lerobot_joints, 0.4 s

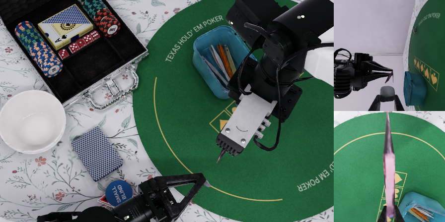R joints 36 109 95 -77 -10 -111, 271 -168 138, -11 13 -99, 55 83 5, 9. L joints -78 119 44 75 -18 90, 156 -80 137, 50 -87 0, 0 0 -100, 17. Camera -16 6 879, 36 -5 -93, -1 -100 5
{"right_j1.pos": 35.9, "right_j2.pos": 109.2, "right_j3.pos": 95.2, "right_j4.pos": -76.7, "right_j5.pos": -10.0, "right_j6.pos": -111.2, "right_grip.pos": 10, "left_j1.pos": -78.0, "left_j2.pos": 119.4, "left_j3.pos": 43.7, "left_j4.pos": 75.3, "left_j5.pos": -17.7, "left_j6.pos": 89.8, "left_grip.pos": 18}

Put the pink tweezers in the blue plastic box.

{"right_j1.pos": 39.1, "right_j2.pos": 102.8, "right_j3.pos": 91.9, "right_j4.pos": -76.5, "right_j5.pos": -11.9, "right_j6.pos": -106.7, "right_grip.pos": 6, "left_j1.pos": -78.0, "left_j2.pos": 119.4, "left_j3.pos": 43.7, "left_j4.pos": 75.3, "left_j5.pos": -17.7, "left_j6.pos": 89.8, "left_grip.pos": 16}
